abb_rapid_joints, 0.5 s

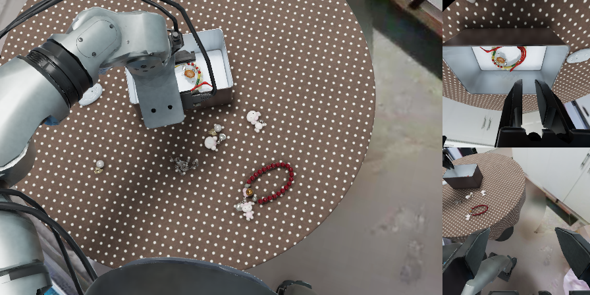R joints 20 -36 -72 -47 25 74 80, 156 -277 192, 75 35 -56, 36 -93 -10, 82. L joints -96 46 -92 32 18 -38 -64, 365 143 88, 23 11 -97, -35 93 2, 14. Camera 103 7 718, 25 4 -97, 16 -99 0
T_ROB_R: MoveAbsJ [20.2,-35.7,-72.4,-47.4,25.1,74.2,80.1], vmax, fine, tool0;
T_ROB_R: g_MoveTo 81.8;
T_ROB_L: MoveAbsJ [-96.2,46.3,-92.0,31.9,18.4,-37.7,-63.9], vmax, fine, tool0;
T_ROB_L: g_MoveTo 14.3;

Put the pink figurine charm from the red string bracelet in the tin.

T_ROB_L: MoveAbsJ [-99.3,41.3,-90.0,21.1,18.6,-57.1,-63.5], vmax, fine, tool0;
T_ROB_L: g_MoveTo 33.1;
